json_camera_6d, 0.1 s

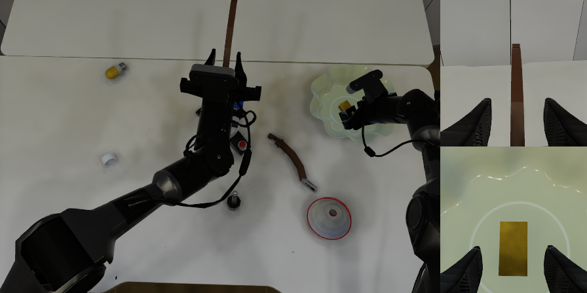R 328 -89 934, -25 -8 96, 86 -48 18, 47. L 10 -166 709, 13 -88 45, 99 12 -5, 39. Camera 863, 0 -38 -93
{"right": {"position": [0.328, -0.089, 0.934], "rotation": [-0.445, -0.875, -0.192, 0.859, -0.478, 0.185], "gripper": 0.047}, "left": {"position": [0.010, -0.166, 0.709], "rotation": [0.013, -0.452, -0.892, 0.991, 0.122, -0.048], "gripper": 0.039}}

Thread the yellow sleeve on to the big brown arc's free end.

{"right": {"position": [0.323, -0.094, 0.941], "rotation": [-0.441, -0.875, -0.202, 0.862, -0.475, 0.176], "gripper": 0.048}, "left": {"position": [0.010, -0.166, 0.709], "rotation": [0.013, -0.453, -0.892, 0.991, 0.122, -0.048], "gripper": 0.038}}
